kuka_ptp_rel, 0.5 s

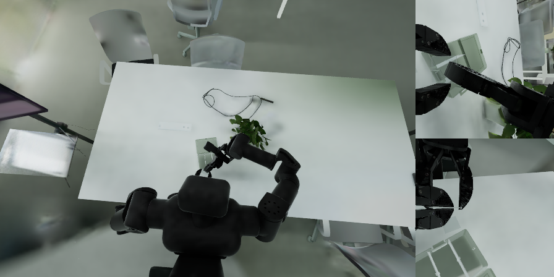R joints -54 -36 81 -105 -67 62 22, 236 11 159, -37 52 -77, 82 -21 -54, 2. L joints 14 38 -66 -117 22 4 55, 221 17 146, 82 -22 -53, -26 -97 0, 50. Camera 67 -8 1360, 31 2 -95, 7 -100 0

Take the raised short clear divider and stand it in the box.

R: PTP_REL {A1 -2.22, A2 -0.64, A3 2.76, A4 -1.34, A5 6.16, A6 -2.03, A7 3.32}
R: GRIP(0.0)
L: PTP_REL {A1 2.68, A2 2.46, A3 -0.66, A4 -5.59, A5 0.70, A6 2.27, A7 3.26}
L: GRIP(64.3)
